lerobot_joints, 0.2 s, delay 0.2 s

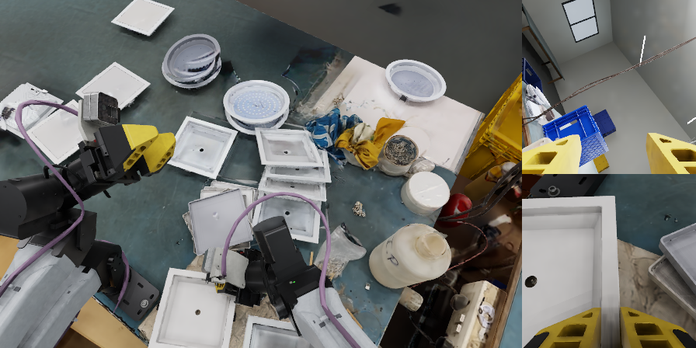R joints 59 114 64 -9 -42 -45, 127 120 40, -37 67 -64, 89 46 -4, 12. L joints 23 25 11 50 53 -104, 210 253 330, 75 -55 36, -45 -4 89, 43. Camera 95 1 689, 37 26 -89, 57 -82 0
{"right_j1.pos": 59.5, "right_j2.pos": 113.7, "right_j3.pos": 64.4, "right_j4.pos": -9.1, "right_j5.pos": -41.7, "right_j6.pos": -44.7, "right_grip.pos": 13, "left_j1.pos": 22.9, "left_j2.pos": 25.1, "left_j3.pos": 11.4, "left_j4.pos": 50.5, "left_j5.pos": 53.2, "left_j6.pos": -103.6, "left_grip.pos": 45}

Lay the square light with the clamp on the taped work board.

{"right_j1.pos": 59.7, "right_j2.pos": 114.1, "right_j3.pos": 64.5, "right_j4.pos": -9.7, "right_j5.pos": -40.8, "right_j6.pos": -44.7, "right_grip.pos": 0, "left_j1.pos": 22.9, "left_j2.pos": 25.1, "left_j3.pos": 11.4, "left_j4.pos": 50.4, "left_j5.pos": 53.2, "left_j6.pos": -103.6, "left_grip.pos": 46}
